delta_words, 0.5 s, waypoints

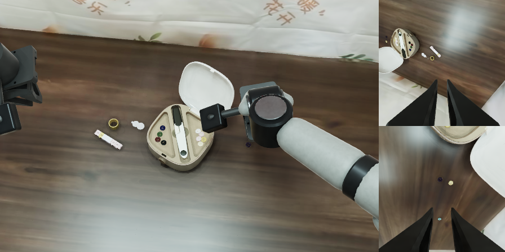R 138 1035 478, 11 99 9, -14 -8 99, 28. L -259 887 462, 29 96 -3, -95 28 -16, 14. Camera 1118, 0 91 42, 100 0 0

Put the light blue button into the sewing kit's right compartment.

R right 120 down 27 away 15 tipnear 4 cw 14 tipleft 7 open 1 L right 0 open 1
